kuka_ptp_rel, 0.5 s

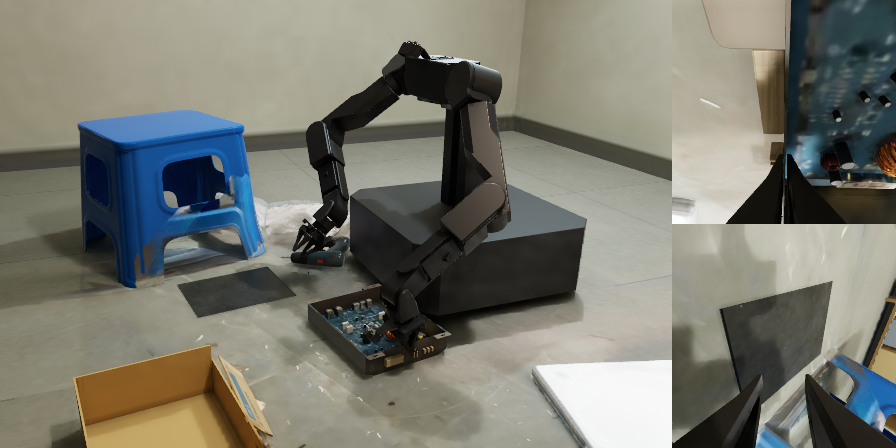R joints -48 19 110 -78 -3 -14 58, 434 -57 142, 73 2 -69, 68 10 72, 33. L joints 17 -41 -41 53 61 7 -69, 290 444 53, -26 -4 -96, 17 -99 -1, 3. Camera 944 1691 897, -32 -88 -34, -94 34 0

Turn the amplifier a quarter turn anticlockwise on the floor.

R: PTP_REL {A1 0.06, A2 -0.08, A3 0.06, A4 0.05, A5 0.02, A6 0.05, A7 0.06}
R: GRIP(33.3)
L: PTP_REL {A1 -0.88, A2 2.53, A3 4.81, A4 -0.34, A5 4.55, A6 13.12, A7 0.35}
L: GRIP(0.0)
